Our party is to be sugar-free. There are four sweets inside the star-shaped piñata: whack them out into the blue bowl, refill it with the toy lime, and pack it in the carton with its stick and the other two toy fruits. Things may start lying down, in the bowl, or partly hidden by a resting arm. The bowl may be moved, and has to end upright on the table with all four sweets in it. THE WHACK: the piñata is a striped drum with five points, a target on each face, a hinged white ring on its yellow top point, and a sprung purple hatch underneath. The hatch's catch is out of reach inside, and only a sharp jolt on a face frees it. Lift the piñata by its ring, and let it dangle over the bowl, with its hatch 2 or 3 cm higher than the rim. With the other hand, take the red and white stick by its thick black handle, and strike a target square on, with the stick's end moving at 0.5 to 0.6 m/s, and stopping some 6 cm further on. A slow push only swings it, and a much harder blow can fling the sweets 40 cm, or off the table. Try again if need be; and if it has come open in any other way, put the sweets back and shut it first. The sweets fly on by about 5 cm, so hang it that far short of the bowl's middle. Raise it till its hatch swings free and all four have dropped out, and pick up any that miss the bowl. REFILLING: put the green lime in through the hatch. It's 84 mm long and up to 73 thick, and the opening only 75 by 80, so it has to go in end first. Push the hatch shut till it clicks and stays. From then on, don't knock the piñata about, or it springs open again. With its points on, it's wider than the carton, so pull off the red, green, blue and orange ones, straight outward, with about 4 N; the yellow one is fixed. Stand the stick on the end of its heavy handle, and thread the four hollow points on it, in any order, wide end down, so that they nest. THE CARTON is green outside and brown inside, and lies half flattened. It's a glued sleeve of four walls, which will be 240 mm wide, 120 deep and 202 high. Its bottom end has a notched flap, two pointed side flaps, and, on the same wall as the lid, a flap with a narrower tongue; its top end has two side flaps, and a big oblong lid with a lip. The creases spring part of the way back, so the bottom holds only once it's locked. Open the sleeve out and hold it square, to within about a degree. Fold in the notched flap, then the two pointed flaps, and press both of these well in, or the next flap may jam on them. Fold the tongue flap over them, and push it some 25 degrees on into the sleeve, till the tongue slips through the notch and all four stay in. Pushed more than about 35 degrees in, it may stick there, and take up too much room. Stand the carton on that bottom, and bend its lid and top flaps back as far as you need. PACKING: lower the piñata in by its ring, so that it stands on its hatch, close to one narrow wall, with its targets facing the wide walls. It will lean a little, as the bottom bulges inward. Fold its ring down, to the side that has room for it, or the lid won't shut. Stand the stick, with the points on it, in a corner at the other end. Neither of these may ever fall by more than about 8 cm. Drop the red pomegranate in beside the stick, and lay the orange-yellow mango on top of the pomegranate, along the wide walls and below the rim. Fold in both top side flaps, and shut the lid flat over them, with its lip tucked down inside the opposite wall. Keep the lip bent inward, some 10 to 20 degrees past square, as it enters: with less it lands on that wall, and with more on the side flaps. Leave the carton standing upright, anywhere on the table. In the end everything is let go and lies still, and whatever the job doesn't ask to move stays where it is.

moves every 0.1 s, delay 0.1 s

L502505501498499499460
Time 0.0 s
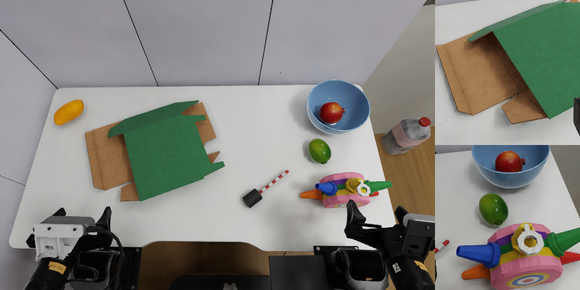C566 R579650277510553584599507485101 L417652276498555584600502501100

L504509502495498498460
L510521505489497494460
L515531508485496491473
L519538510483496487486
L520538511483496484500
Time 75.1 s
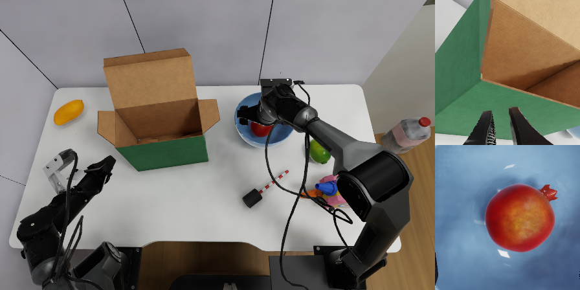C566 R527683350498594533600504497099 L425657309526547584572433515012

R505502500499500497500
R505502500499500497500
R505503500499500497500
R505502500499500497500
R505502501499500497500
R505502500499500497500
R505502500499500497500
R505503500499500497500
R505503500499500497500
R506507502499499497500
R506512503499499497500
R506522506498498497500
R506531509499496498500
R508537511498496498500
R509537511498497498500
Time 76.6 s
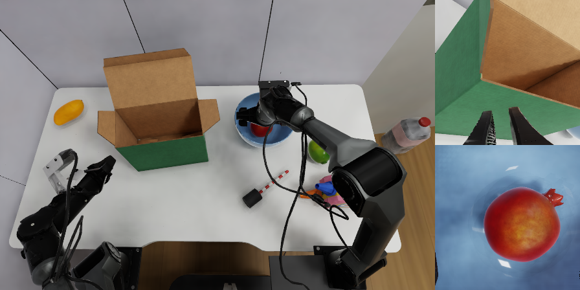C566 R527689352497595532600503500099 L425657309526547584572433515012

R508530508498498498500
R507525505497499498500
R506522504497500498500
R506520504497500498500
R506516505
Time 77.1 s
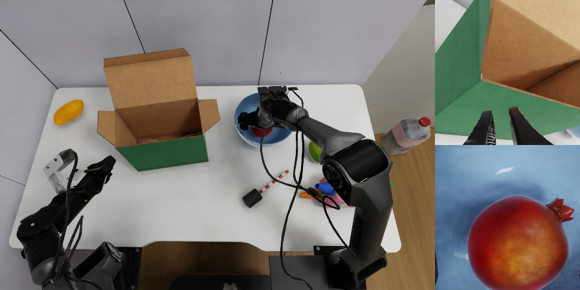C566 R528700354498596529600502501099 L425657309526547584572433515012

R505512506499500498500
R505508506
R505508505499501499500
R505509505
R506510506498501498500
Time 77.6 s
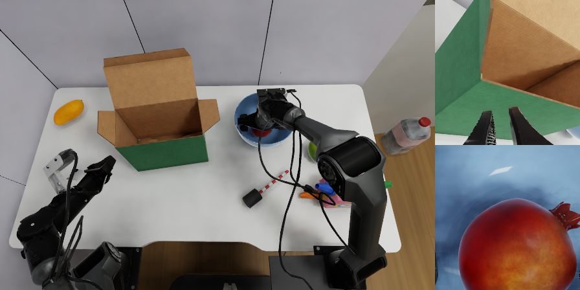C566 R528704355498596528600501501099 L425657309526547584572433515012

R505508505
R505505503
R506503501
R506503500
R506503500
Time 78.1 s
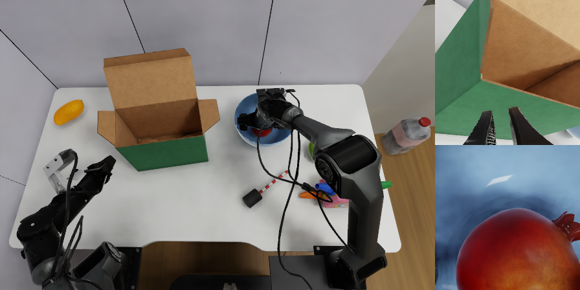C566 R528705357498596528600501501099 L425657309526547584572433515012

R506503500
R506503500
R507503499
R507503499
R507503499
R507504499
R507504499
R507503499
R506503499
R507504499498500498494
R507503499498500498494
R507503499498500498488
R507504499498500498488
R506503499499500498488
R506503499499500498488
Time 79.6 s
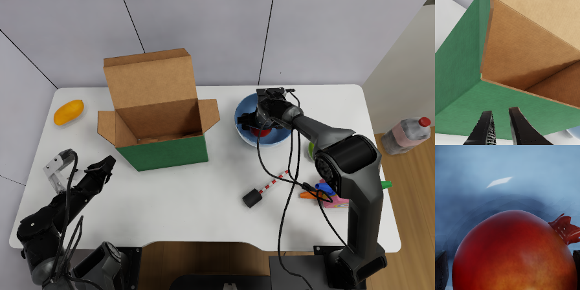C566 R528705357498596528600501501082 L425657309526547584572433515012

R506503499498500498488
R506504499498500498488
R506503499499500498494
R506503499499500498494
R506504499498500498494
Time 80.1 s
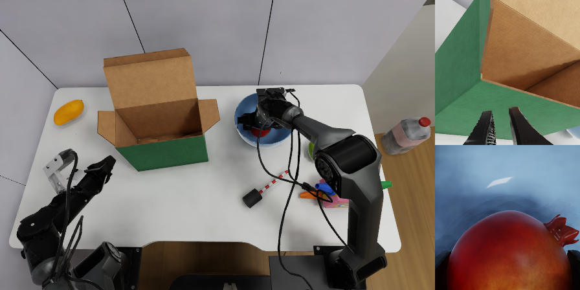C566 R528705357498596528600501501077 L425657309526547584572433515012

R506503499498500498504
R506503499
R506503499
R506503499
R506496499
R506489499
R505471499
R504455500
R512444502503500501500
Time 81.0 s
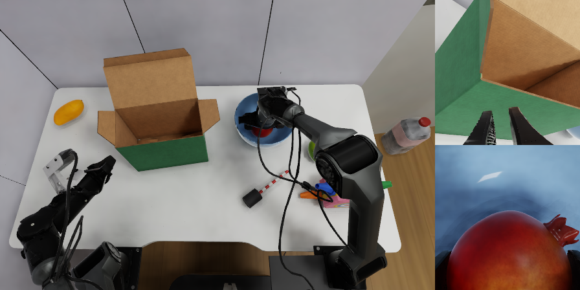C566 R529702356500597525600499501077 L425657309526547584572433515012

R521442503504499502500
R537447504506498502500
R548451505508497502500
R550463505508498501500
R548475503506498500500
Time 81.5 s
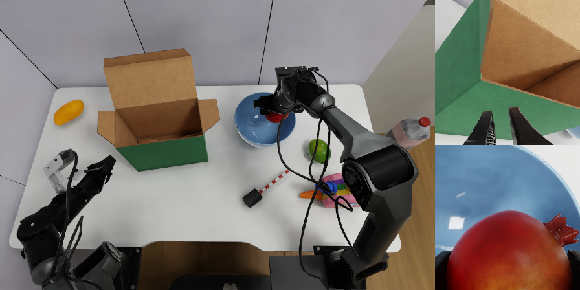C566 R541680358497595532600502503077 L425657309526547584572433515012

R543482504505499500500
R528488503504499500500
R528496504503499500500
R533502505
R539506506501499499500
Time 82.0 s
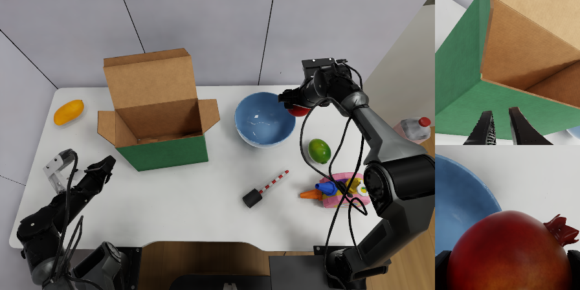C566 R556676360497594535600502504077 L425657309526547584572433515012

R540513507500499498500
R538519507499499498500
R535527507497498498500
R524522505497499499500
R523523505498498499500
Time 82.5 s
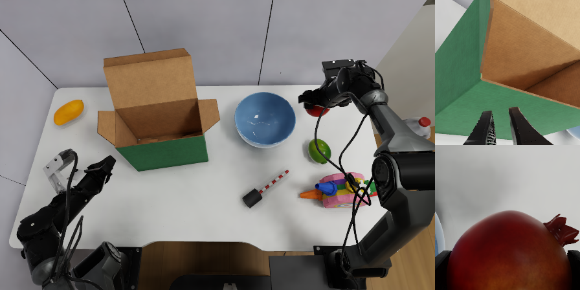C566 R572682362498594533600501505077 L425657309526547584572433515012

R525524507498498499500
R530528509498498499500
R523521507
R522520507500498500500
R520518508501498500500
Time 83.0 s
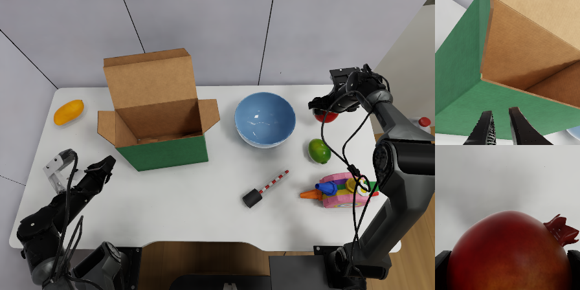C566 R582693363498596527600500507077 L425657309526547584572433515012

R521519509501498500500
R517515508
R512513507501499499500
R508511506
R506511506
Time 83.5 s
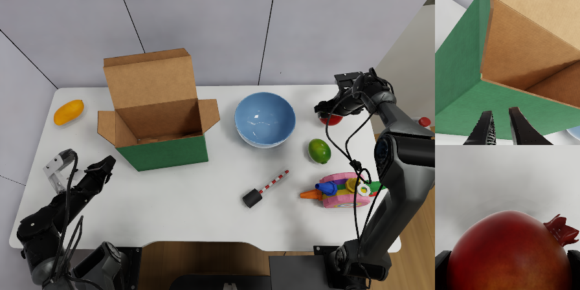C566 R588700364497597526600501510077 L425657309526547584572433515012

R504507505
R503506504
R502507503
R502508502
R502508501
